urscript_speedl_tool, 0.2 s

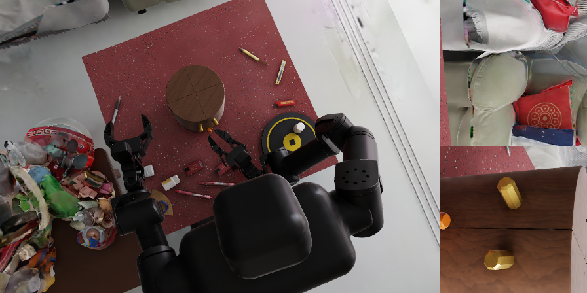R -22 1253 207, -67 26 69, 72 0 70, 25. L -295 1077 244, -21 27 94, 98 -1 22, 94. Camera 1349, 0 99 13, 100 0 0

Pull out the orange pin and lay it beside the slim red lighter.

speedl(in_tool([0.006, -0.002, 0.069, 0.00, 0.00, 0.00]), a=5) # right
rq_move(189) # right
speedl(in_tool([0.000, 0.000, 0.000, 0.00, 0.00, 0.00]), a=5) # left
rq_move(0) # left
